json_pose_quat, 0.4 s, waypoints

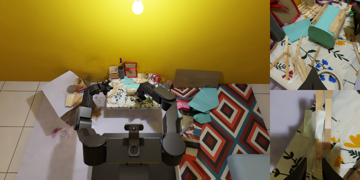R 488 -38 27, -14 18 -97, 83 55 -1, 22. L 556 193 147, 40 -70 -59, -87 -49 0, 0. Camera -115 -2 1321, 49 0 -87, 0 -100 1
{"right": {"position": [0.488, -0.038, 0.027], "rotation": [0.104, -0.471, -0.875, -0.049], "gripper": 0.022}, "left": {"position": [0.556, 0.193, 0.147], "rotation": [0.226, 0.770, -0.451, 0.390], "gripper": 0.000}}

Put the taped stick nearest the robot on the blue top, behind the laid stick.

{"right": {"position": [0.487, -0.032, 0.027], "rotation": [0.108, -0.466, -0.877, -0.054]}}
